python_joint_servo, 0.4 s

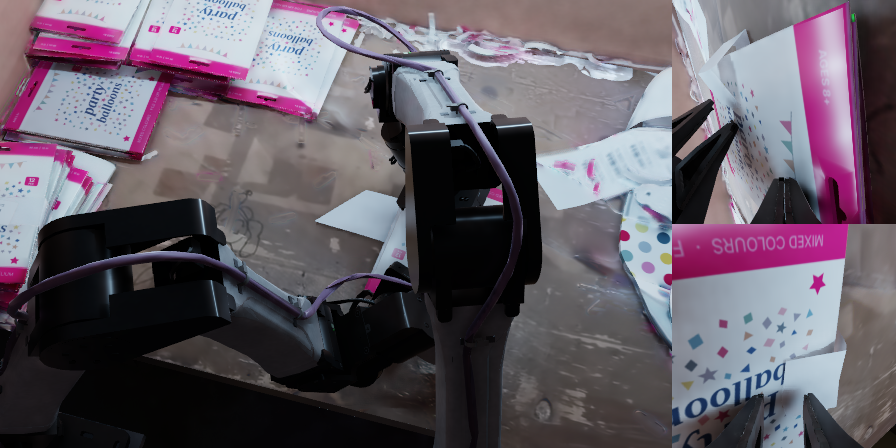R joints 19 132 98 -73 27 35, 370 -181 36, -10 -52 -85, -16 -83 53, 20. L joints -64 121 54 26 -36 65, 293 -143 25, 79 -29 -54, -49 22 -84, 0. Camera -78 -127 833, 46 12 -88, 25 -97 0
right.servo_j([0.335, 2.300, 1.702, -1.273, 0.469, 0.603])
right.gripper.move(0.020)
left.servo_j([-1.118, 2.114, 0.937, 0.459, -0.627, 1.134])
left.gripper.move(0.000)

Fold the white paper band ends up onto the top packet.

right.servo_j([0.348, 2.275, 1.783, -1.385, 0.477, 0.616])
left.servo_j([-1.111, 2.115, 0.935, 0.447, -0.610, 1.136])
